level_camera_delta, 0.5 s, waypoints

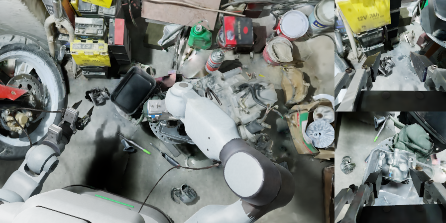R 8 1251 151, -12 99 -3, -7 2 100, 48. L -310 1346 208, 34 61 72, 91 -2 -42, 51. Camera 1624, 0 99 13, 100 0 0

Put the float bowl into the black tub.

R353505580503550504456 L500500500500500500499
